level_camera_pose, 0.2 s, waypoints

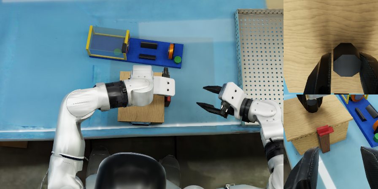R 170 797 188, -80 48 36, 42 2 91, 43. L 4 862 208, 0 100 -1, -3 -1 -100, 26. Camera 955, 0 97 24, 100 0 0
R543699297420548536542502591043 L501715302500600499497499400026

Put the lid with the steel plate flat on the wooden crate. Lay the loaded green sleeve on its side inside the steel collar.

R543699297420548536542502591044 L501716302499600498496498400000
